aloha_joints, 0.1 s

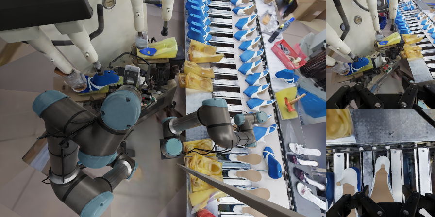R joints 0 -64 105 -128 -89 10, 134 -784 97, 1 5 -100, 98 -18 0, 87. L joints -130 -75 -52 -118 110 -200, 223 -23 786, 52 1 -85, -22 -97 -14, 87. Camera -25 -84 1347, 27 -8 -96, -10 -99 5
[-2.269, -1.311, -0.904, -2.062, 1.921, -3.494, 0.99, -0.006, -1.112, 1.828, -2.233, -1.559, 0.179, 0.99]

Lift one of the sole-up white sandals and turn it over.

[-2.269, -1.311, -0.904, -2.062, 1.921, -3.494, 0.99, -0.007, -1.097, 1.828, -2.244, -1.564, 0.191, 1.00]
